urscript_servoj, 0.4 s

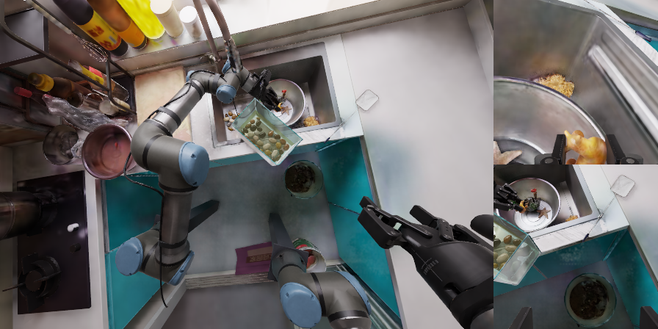R joints -72 -55 -112 -78 83 14, 376 -361 621, 47 0 -88, 3 -100 1, 88. L joints -95 -158 -50 -78 33 84, 759 -127 180, -23 -84 -49, -93 5 36, 37. Camera 381 -103 945, 6 11 -99, 20 -98 -9
servoj([-1.2643, -0.9540, -1.9532, -1.3545, 1.4542, 0.2431]) # right
rq_move(0) # right
servoj([-1.6634, -2.7648, -0.8726, -1.3533, 0.5683, 1.4714]) # left
rq_move(148) # left

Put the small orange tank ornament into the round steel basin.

servoj([-1.6759, -2.8008, -0.8308, -1.3240, 0.5975, 1.5367]) # left
rq_move(255) # left
